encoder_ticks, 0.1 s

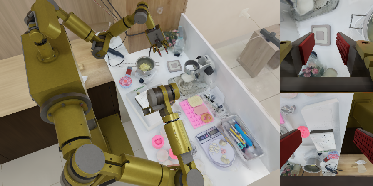R joints -31 65 -161 119 68 -89 -3, 371 -168 218, 0 31 -95, -100 0 0, 82. L joints -127 -108 113 -90 0 107 74, 604 206 178, 35 -20 -92, -90 20 -39, 38. Camera 103 -609 1178, 21 50 -84, 92 -38 0
1692,2791,219,3406,2823,1034,2009,82,598,814,3331,1026,2044,3267,2894,38

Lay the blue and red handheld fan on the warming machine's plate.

1692,2791,219,3406,2823,1034,2009,83,640,810,3430,955,2067,3342,2857,39
